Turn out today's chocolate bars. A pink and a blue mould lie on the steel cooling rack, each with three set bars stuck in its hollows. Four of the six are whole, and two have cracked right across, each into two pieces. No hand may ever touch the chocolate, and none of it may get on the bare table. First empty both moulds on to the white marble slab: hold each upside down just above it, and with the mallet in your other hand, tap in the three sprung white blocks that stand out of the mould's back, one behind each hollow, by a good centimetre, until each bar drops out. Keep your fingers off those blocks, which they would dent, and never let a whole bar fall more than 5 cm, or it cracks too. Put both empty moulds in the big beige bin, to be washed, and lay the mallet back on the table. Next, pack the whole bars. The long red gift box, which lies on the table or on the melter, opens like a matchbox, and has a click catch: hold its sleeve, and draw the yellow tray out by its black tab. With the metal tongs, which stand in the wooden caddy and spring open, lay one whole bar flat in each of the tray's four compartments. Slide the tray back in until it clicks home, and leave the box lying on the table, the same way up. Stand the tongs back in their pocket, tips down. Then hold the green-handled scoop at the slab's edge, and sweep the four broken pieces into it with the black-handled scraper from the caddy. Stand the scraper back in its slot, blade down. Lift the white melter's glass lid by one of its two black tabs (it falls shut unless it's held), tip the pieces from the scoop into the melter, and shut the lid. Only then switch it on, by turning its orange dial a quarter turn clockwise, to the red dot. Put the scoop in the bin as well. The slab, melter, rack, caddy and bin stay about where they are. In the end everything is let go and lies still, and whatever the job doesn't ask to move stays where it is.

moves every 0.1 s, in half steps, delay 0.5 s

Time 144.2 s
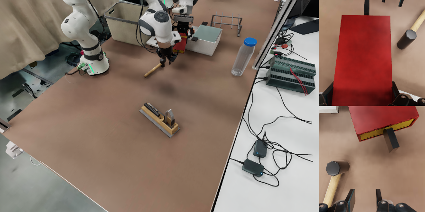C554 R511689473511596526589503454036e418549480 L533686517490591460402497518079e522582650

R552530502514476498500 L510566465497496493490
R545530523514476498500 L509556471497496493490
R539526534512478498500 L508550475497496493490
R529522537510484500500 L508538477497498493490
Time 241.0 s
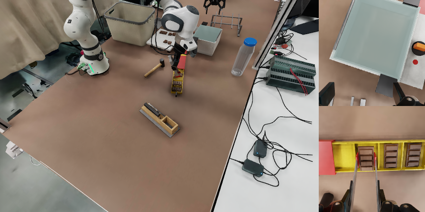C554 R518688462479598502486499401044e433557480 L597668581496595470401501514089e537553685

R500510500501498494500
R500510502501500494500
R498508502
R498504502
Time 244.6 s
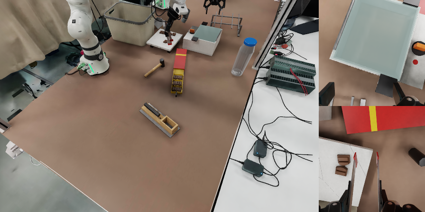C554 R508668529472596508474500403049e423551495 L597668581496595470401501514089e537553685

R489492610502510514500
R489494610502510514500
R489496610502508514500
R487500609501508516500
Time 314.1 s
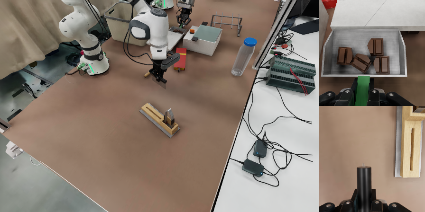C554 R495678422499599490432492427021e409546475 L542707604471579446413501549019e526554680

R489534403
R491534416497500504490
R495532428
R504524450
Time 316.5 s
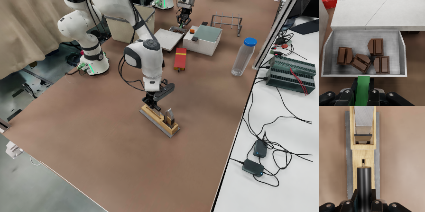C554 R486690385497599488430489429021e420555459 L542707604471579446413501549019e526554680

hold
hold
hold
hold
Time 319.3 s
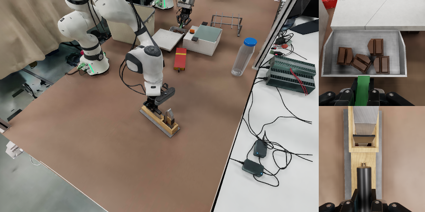C554 R487697384498599487431489429021e424558456 L542707604471579446413501549019e526554680

hold
hold
R500502500
R500508500
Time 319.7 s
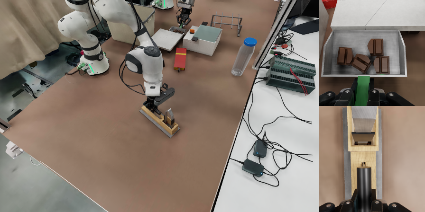C554 R487698384498599487430489430021e424559456 L542707604471579446413501549019e526554680

R500510500
R500512500
R500510498500500500524
R500508498500500500524
R500504498500500500524
R500504498500500500516
R500504498500500500507
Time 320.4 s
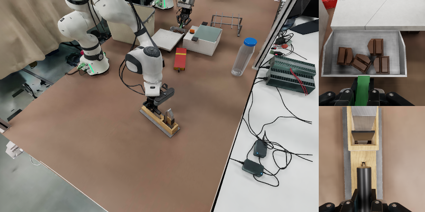C554 R487698385498599487430489430021e424559456 L542707604471579446413501549019e526554680

R500504498
R500504498
hold
hold
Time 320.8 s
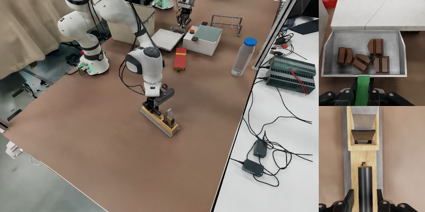C554 R487699385498599487430489430042e424559456 L542707604471579446413501549019e526554680

hold
hold
hold
R500480498
R500460498
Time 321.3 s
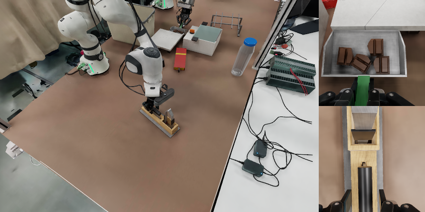C554 R487699385498599487430489430045e424559456 L542707604471579446413501549019e526554680

R501434504501492496500
R502412510503486492500
R506406537506472485500
R508412566509462479500
R508426592512458478500
R510438605510456475500
R514448607508456475500
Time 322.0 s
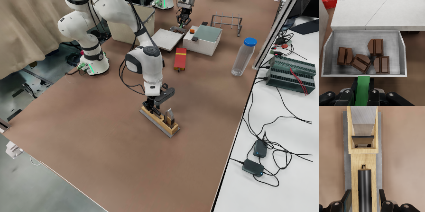C554 R488696383500599486430490430045e423558457 L542707604471579446413501549019e526554680

R516456608506458475500
R516460606504460476460
R518464604504460476460
R518466602501462478460
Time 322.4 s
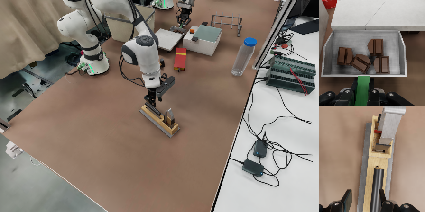C554 R492685389512599490440499420045e416553461 L542707604471579446413501549019e526554680

R521468600501462478467
R523472599501462478477
R525476599502462476487
R527478599502464476500
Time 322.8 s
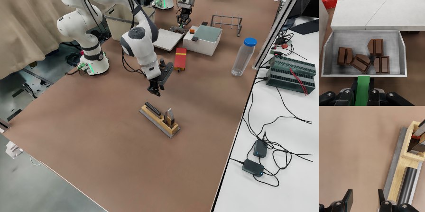C554 R497680403526597498457510410037e410549468 L542707604471579446413501549019e526554680

R529482602502464476500
R532484604502464476500
R532486604501462478500
R534488605504462476500
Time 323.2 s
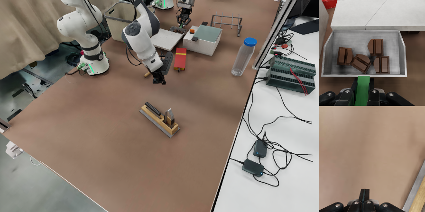C554 R502677417536593506474516405001e408547473 L542707604471579446413501549019e526554680

R536488605504462476500
R538488603506462477500
R542492604506462477500
R544496604506462475500
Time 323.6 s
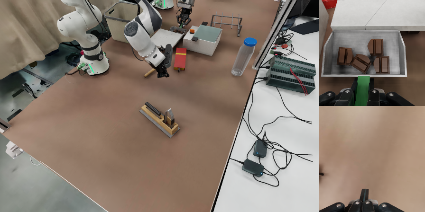C554 R508677430545588514491520402000e407546476 L542707604471579446413501549019e526554680

R551500601506462475500
R555502600506462473500
R562500597508462473500 L501496504
R566500595508462473500 L505490509
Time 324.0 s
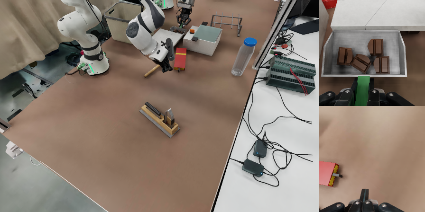C554 R513677444550583523508522403000e408546477 L542707604471579446413501549019e526554680

R568500594509462471500 L507476517
R568502594507462471500 L512464524
R568502594507462471500 L510446528502496502490
R570502596509462471500 L506432529502490502490
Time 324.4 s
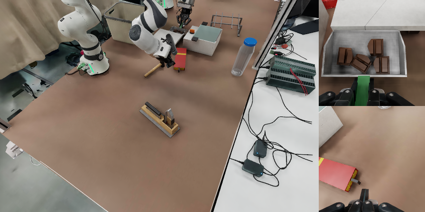C554 R518678458554577534526522406000e411547477 L542707604471579446413501549019e526553680

R570500596509464471500 L500422528502486502490
R570500594509464471500 L496418528502484502490
R570502594509464469500 L496420526504484503490
R570502596509464469500 L497422522504482503490
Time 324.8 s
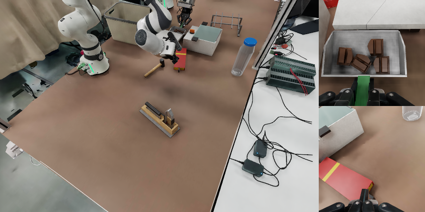C554 R526679471555570545544521413000e416549475 L543706605472580447413502549019e526553681

R570502594509466469500 L497424518504482503490
R570504596509466471500 L505432517506480503490
R570504596509466471500 L515438519506478503490
R568506596509466471500 L522444518506476503490
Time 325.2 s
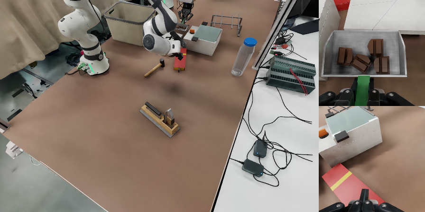C554 R533681484553563557561518423000e423553471 L546698607476580446410502543019e524549690

R563508589508468473500 L525452518506476501490
R554510579508472475500 L525462518506478503490
R546510568505474479500 L522470518504480503490
R533504548505480483500 L512480514502486502490
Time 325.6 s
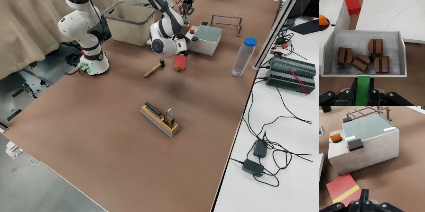C554 R540683496550555567574513434000e431558468 L548689609481582446406501535019e521545700

R528502541504482486500 L512484514502488502490
R525500536504484486500 L510486512504488503490
R521498536502484486500 L510486512504488503490
R519498535502486488500 L509486509502490502490
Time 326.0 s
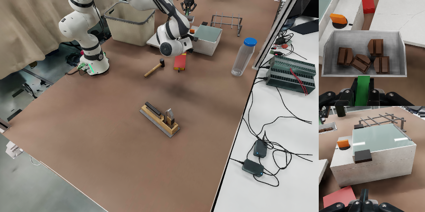C554 R548685508546549574582508444000e438565466 L553683610488583446403501524019e520544706

R517498533502486488500 L506486511502492502490
R515498531504486490500 L506488511502492502490
R515498531504486490500 L506488511502492502490
R513498530504488490500 L506488511502492502490
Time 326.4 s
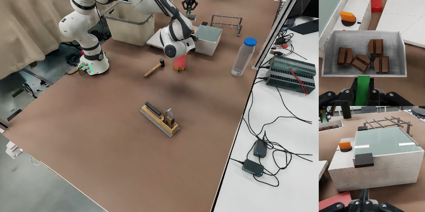C554 R551687513544546577586505448000e443569465 L556681611491584447402502518019e519543707

R512496526502488490500 L503490509499494504490
R509494522502490490500 L499490508
R505492517501490492500 L495492507
R504490513501492492500 L493492505
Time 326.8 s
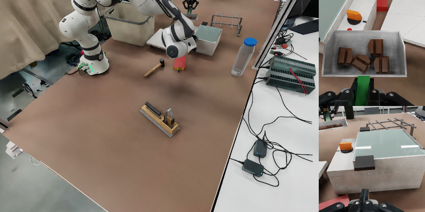C554 R553688516543545579587503451000e445571465 L558680612494585447401502515019e519543708

R504490513501492492500 L493492505
R504490513501492492500 L493492505
R502492510501494494500 L493492505
R501496508501496496500 L493494503
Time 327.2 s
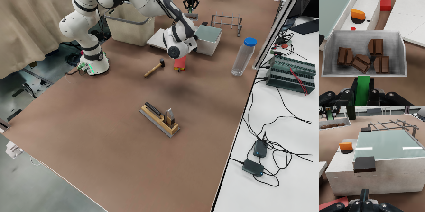C554 R554689518542544580588502452000e446573465 L559680612495585447401502513019e519543708

R499498504 L496496501
hold
hold
hold
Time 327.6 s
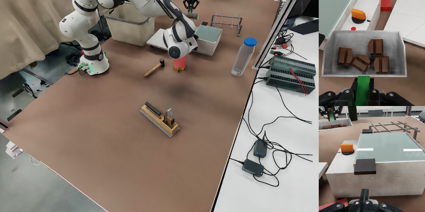C554 R554688519541543581589501454000e446573465 L559680613495585447401501512019e519543709

L496502497
L496502497
hold
hold
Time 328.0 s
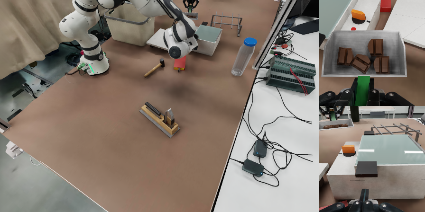C554 R554688520541542581590499456000e446573465 L559679613495585447401501511019e519543711

hold
hold
hold
R508508515
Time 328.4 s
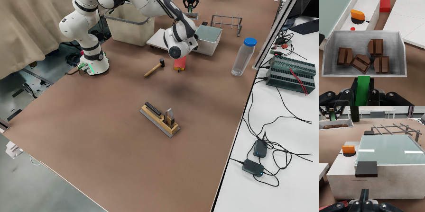C554 R554688520541542581590499456000e447573465 L559679613494585447401500511019e519543711

R515516533
R523524548
R532532556
R538536557500502500500
R542536553
R537526536
R531514519498506500500
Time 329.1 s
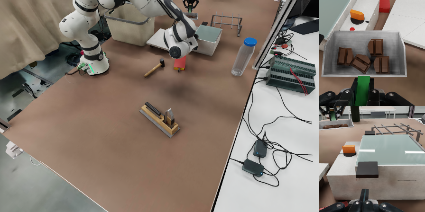C554 R555688521540541582590500456000e447574466 L558679613494584447401500512019e519543711

R523498506500508502500
R518486499499510504500
R512474500504514513500
R508464501507518521500
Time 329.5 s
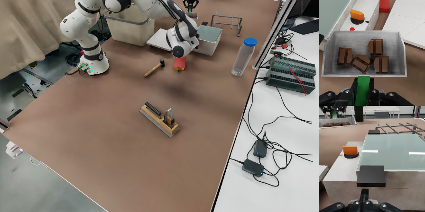C554 R557692530537541583591500459000e451578468 L558679613494584447401500512019e519543711

R506450501511522530500
R504436501514524537500
R502426498516526543500
R500418500519528546500
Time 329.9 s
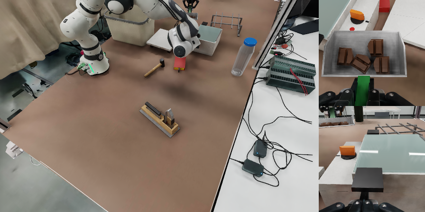C554 R559693531537541583591500459000e453580469 L558679613494585447401500512019e519543711

R500414500519528547500
R500414498521526550500
R503416496521526550500
R505418495521524550500
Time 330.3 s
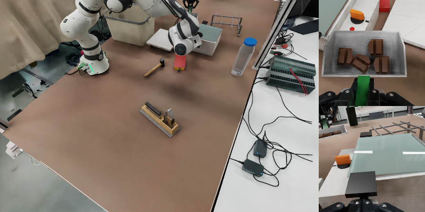C554 R561688531539540583587514453000e452578469 L558679613494585447401500512019e519543711

R509422493523524550500
R516424490523524550500
R523430485521524546500 L518496478506492499490
R529436484519522544500 L533492457512486500490
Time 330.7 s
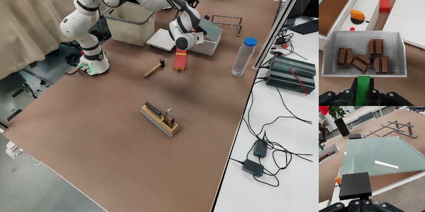C554 R564678530540541582575537445000e448573471 L558679613494585447401500512019e519543710

R531442485518522541500 L548488437518478499490
R533448483518520539500 L560490426520474499490
R535452483518520539500 L565492421521470497490
R537456484518520537500 L566494417521468497490
